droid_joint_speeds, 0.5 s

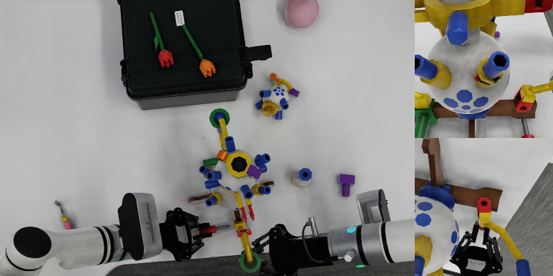R joints 4 103 -116 -67 101 67 51, 194 -46 124, -4 86 -52, -95 -20 -26, 14. L joints -19 -109 131 48 -113 -42 -245, 248 32 32, 13 -76 -64, -99 -16 0, 13. Camera 160 27 977, 27 -1 -96, -5 -100 0

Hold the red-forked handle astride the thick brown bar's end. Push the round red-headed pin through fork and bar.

[0.07, 0.05, 0.07, 0.30, 0.12, 0.13, -0.25, 1.00, -0.04, 0.04, 0.08, 0.11, 0.07, 0.06, -0.15, 1.00]
